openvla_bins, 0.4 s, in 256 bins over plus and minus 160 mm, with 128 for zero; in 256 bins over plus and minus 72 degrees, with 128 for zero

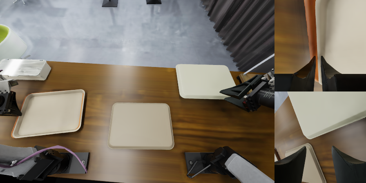R 365 13 444, -24 -32 92, 68 62 39, 47. L -574 104 525, -1 30 95, 99 -10 4, 9. Camera 552, 0 -46 -89

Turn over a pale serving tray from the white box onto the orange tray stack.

129 139 144 134 115 151 134 125 115 109 128 128 128 0
